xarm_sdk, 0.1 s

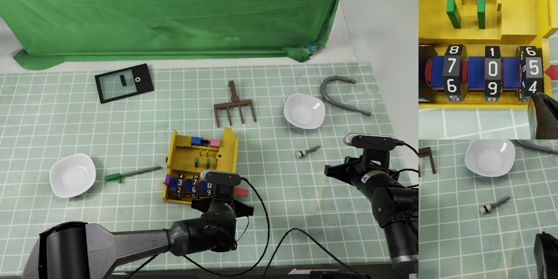R 261 -325 203, 64 -7 -77, -8 -100 3, 0. L 207 -38 89, 52 -6 -85, -12 -99 0, 0. Camera -1 -1 860, 44 0 -90, 0 -100 0
right.set_servo_cartesian([261.3, -325.1, 203.1, 178.0, -39.7, -3.3])
right.set_gripper_position(0)
left.set_servo_cartesian([207.0, -37.9, 89.3, -179.7, -31.3, -7.2])
left.set_gripper_position(0)

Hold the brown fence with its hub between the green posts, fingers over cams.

right.set_servo_cartesian([261.2, -325.2, 203.1, 178.0, -39.7, -3.3])
left.set_servo_cartesian([205.6, -38.7, 88.0, -180.0, -31.0, -7.8])
